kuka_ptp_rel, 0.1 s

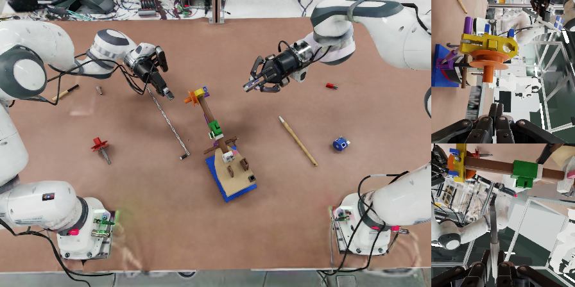R joints 10 14 11 -121 78 87 22, 362 -89 338, -53 84 -5, -78 -51 -37, 10. L joints 7 44 -24 -97 -50 77 47, 401 185 225, -75 -66 -1, 2 -4 100, 1. Camera -85 18 1042, 34 0 -94, -1 -100 -1

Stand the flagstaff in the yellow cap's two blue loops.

R: PTP_REL {A1 0.27, A2 0.69, A3 0.45, A4 0.70, A5 1.03, A6 -0.05, A7 0.13}
R: GRIP(0.3)
L: GRIP(0.0)
